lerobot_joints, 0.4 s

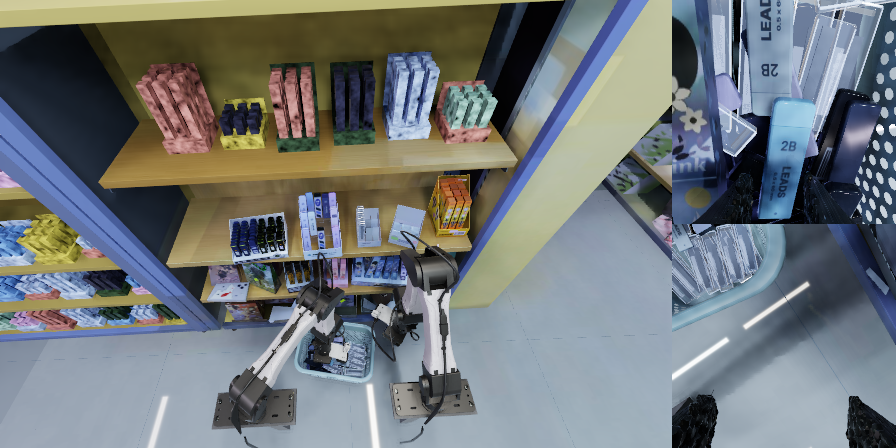R joints 4 136 32 21 -10 -50, 238 -190 262, 12 16 -98, 81 -58 0, 63. L joints -35 181 79 6 2 65, 209 70 73, -12 3 -99, -97 19 12, 27. Camera -103 1 1325, 63 -1 -78, -4 -100 -3
{"right_j1.pos": 4.1, "right_j2.pos": 136.0, "right_j3.pos": 32.3, "right_j4.pos": 21.3, "right_j5.pos": -9.5, "right_j6.pos": -49.7, "right_grip.pos": 67, "left_j1.pos": -35.4, "left_j2.pos": 180.8, "left_j3.pos": 78.7, "left_j4.pos": 5.9, "left_j5.pos": 1.8, "left_j6.pos": 65.5, "left_grip.pos": 28}

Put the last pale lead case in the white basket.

{"right_j1.pos": 4.1, "right_j2.pos": 136.0, "right_j3.pos": 32.3, "right_j4.pos": 21.3, "right_j5.pos": -9.5, "right_j6.pos": -50.0, "right_grip.pos": 68, "left_j1.pos": -35.0, "left_j2.pos": 182.4, "left_j3.pos": 78.4, "left_j4.pos": 8.9, "left_j5.pos": 1.6, "left_j6.pos": 65.5, "left_grip.pos": 29}
